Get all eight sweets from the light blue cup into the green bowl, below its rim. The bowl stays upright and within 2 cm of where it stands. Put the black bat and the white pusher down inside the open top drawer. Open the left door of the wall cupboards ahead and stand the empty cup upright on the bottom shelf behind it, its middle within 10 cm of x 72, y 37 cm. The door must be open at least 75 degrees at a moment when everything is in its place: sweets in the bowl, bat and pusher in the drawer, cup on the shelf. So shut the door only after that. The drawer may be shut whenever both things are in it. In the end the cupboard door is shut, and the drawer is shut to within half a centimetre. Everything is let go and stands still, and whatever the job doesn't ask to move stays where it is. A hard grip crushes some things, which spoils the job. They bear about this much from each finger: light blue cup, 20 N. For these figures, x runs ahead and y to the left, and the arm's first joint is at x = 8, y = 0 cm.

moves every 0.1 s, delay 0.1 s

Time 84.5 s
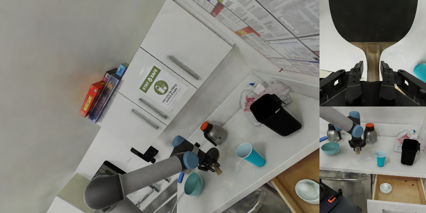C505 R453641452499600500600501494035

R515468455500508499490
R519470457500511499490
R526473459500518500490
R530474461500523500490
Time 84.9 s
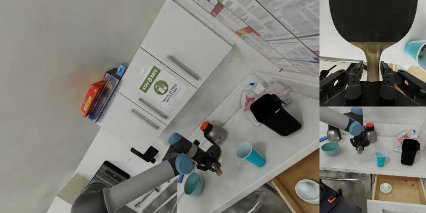C505 R459630436500600500599500483035

R536476464500529500490
R539477466500532499490
R541482464500534500490
R540487462500535500490
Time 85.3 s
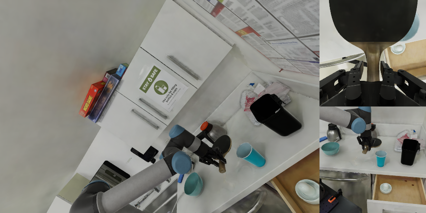C505 R472621422500600500586500449035

R538497457500535500490
R537505454500535499490
R535516448500534499490
R534522445500534500490
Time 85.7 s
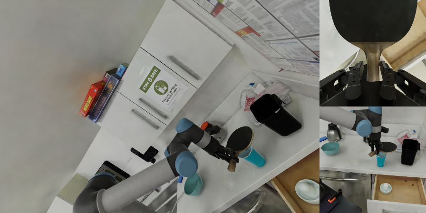C505 R485621406500600500556500417035

R532529444500533500490
R532533445500532500490
R532539452500528500490
R532544457500524500490
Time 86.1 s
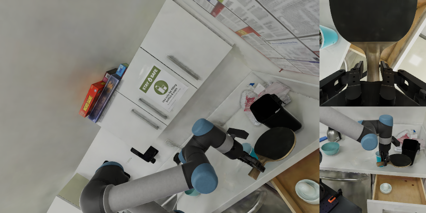C505 R497631386500600500517500402035

R532551468500517500490
R532555474500513500490
R528560484500508500490
R524561488500505500490
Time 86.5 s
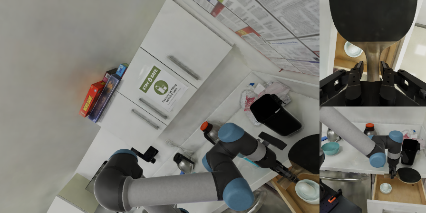C505 R508650374500600500496500400035

R517561493
R512560494500502500490
R506559497
R503559499
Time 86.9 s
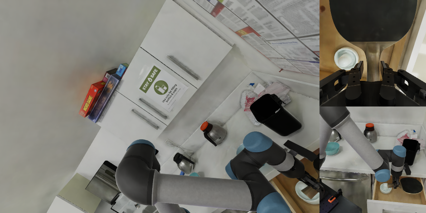C505 R513672372500600500492500400035

R501555500
R500552500
R501545500
R501541500
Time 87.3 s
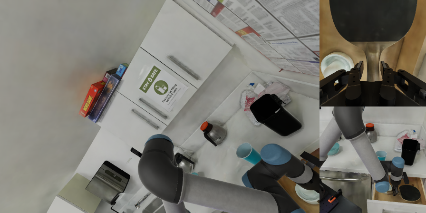C505 R514692372500600500492500400035

R501533500
R501528500
R501521500
R501518500
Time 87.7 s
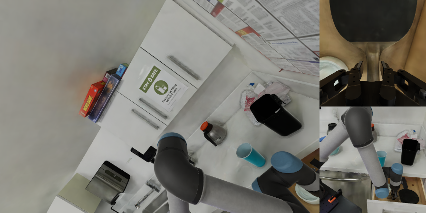C505 R514704372500600500492500400035

R501512500
R502508500
R502504500
R501503500
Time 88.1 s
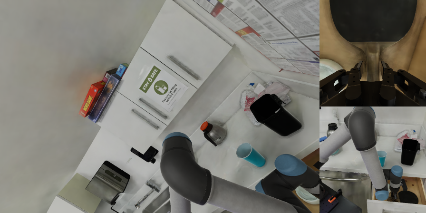C505 R514708372500600500492500400035

R501502500500500500517
R501501500500500500517
R501501500500500500517
R500501500500500500512
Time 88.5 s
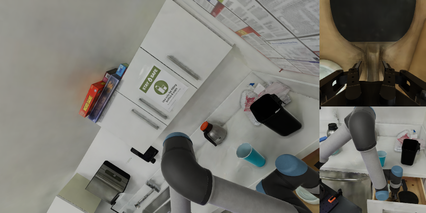C505 R514708372500600500492500400046

hold
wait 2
R500492500
R500484500
R501469498500499499500
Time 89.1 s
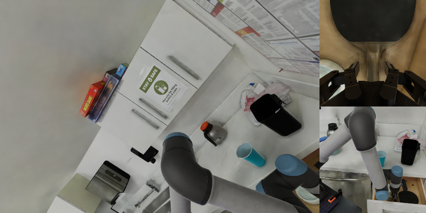C505 R514707372500600500492500400052

R501461496501497499500
R501448491501494498500
R501442488502491498500
R500441480503484496500
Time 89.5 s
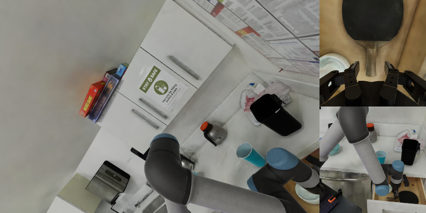C505 R514692370501600501497501400052

R499446474504479495500
R496458465505471493460
R494467461506467491460
R492479458507462490460
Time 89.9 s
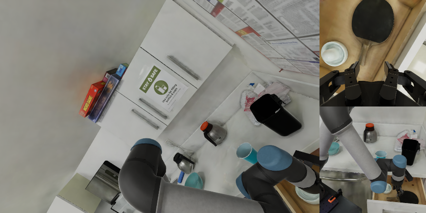C505 R514675360507599507526505404044

R491484458507461490464
R492495459507460490479
R492502461507460490490
R493513464507461490500
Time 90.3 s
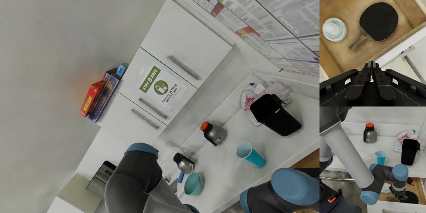C505 R511670344512597521570507429002

R493518466507462491500
R495526475506470492500
R497529482505476494499
R499531496504487496499
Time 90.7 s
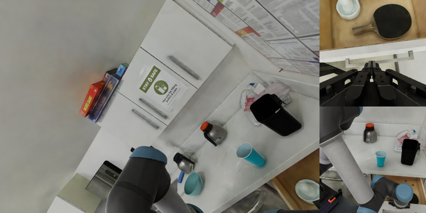C505 R508678333511593534594502466002

R501529503504493498499
R503523513504499499499
R504517516504500499499
R506509522504500499499
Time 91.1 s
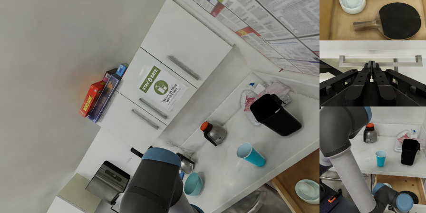C505 R509687335510591540597500475002

R506505525504500499499
R507502531504500499499
R508502535505500498499
R510502542506499498499
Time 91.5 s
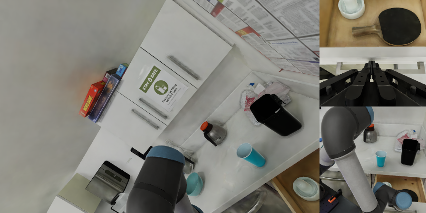C505 R512689344512589544597500474002

R511502546506499499499
R511502551506500499499
R512502552506500499499
R512501554507500498499
